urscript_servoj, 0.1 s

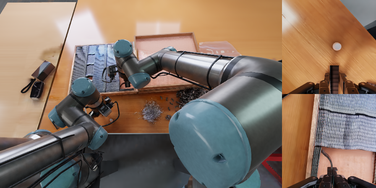R joints 120 -64 104 -135 -90 111, 459 111 54, 8 5 -100, 98 15 8, 4. L joints 51 -97 152 -145 -90 -85, 296 242 13, 0 0 -100, -72 69 0, 25. Camera 48 24 787, 42 1 -91, -1 -100 -2
servoj([2.0950, -1.1237, 1.8193, -2.3551, -1.5626, 1.9409]) # right
rq_move(245) # right
servoj([0.8880, -1.6955, 2.6538, -2.5318, -1.5685, -1.4899]) # left
rq_move(182) # left

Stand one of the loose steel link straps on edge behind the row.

servoj([2.0928, -1.1072, 1.7860, -2.2958, -1.5685, 1.9815]) # right
rq_move(255) # right
servoj([0.8880, -1.6942, 2.6542, -2.5336, -1.5685, -1.4899]) # left
